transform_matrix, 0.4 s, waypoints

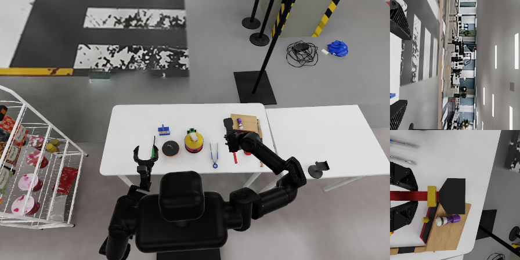R 503 -310 238, 62 -16 -77, 4 -97 23, 16. L 467 229 241, 99 4 12, 4 -100 -4, 84. Camera -103 -36 1395, 49 -3 -87, -5 -100 1
right matrix: 0.780 0.036 0.624 0.503 0.170 -0.973 -0.157 -0.310 0.602 0.229 -0.765 0.238; gripper: 0.016
left matrix: -0.116 0.042 0.992 0.467 -0.046 -0.998 0.036 0.229 0.992 -0.042 0.117 0.241; gripper: 0.084

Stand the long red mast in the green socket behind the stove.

right matrix: 0.554 0.003 0.833 0.519 0.201 -0.971 -0.131 -0.278 0.808 0.240 -0.538 0.308; gripper: 0.000
